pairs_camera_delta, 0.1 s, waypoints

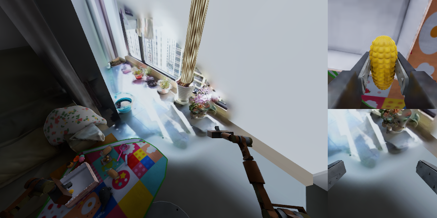R 415 193 939, -2 5 100, 100 0 2, 84. L -607 541 710, -2 71 71, 84 39 -37, 23. Base. Camera 995, 2 -70 -71

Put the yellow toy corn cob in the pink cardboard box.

R: position x=+0 y=+0 z=+0 | L: position x=+0 y=+1 z=+9 grip=-3 | base forward=+0 left=+0 turn_left=+0.0
